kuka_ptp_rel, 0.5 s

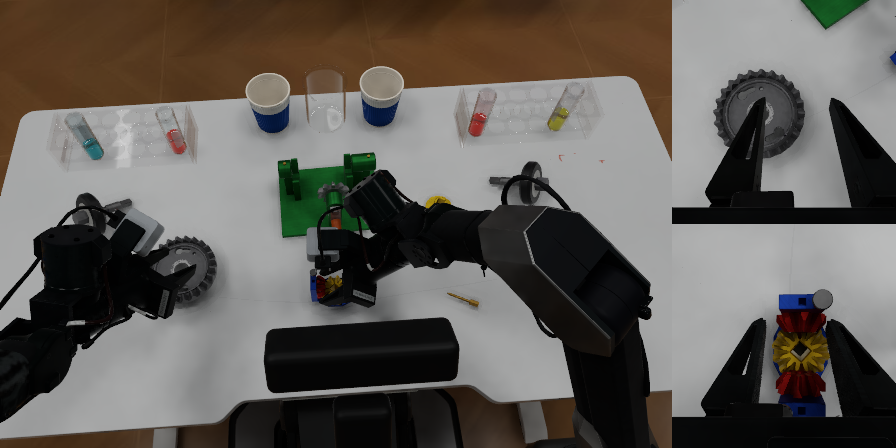R joints 42 121 -73 11 29 -36, 275 19 52, -3 66 -75, 100 -5 -8, 42. L joints -12 79 -33 -6 -18 15, 287 223 139, 63 -43 -64, -57 -82 0, 42. Camera -31 16 819, 47 -2 -88, -7 -100 -1

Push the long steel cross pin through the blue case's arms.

R: PTP_REL {A1 -4.56, A2 -6.96, A3 0.81, A4 4.01, A5 2.04, A6 -3.27}
R: GRIP(31.6)
L: GRIP(40.9)
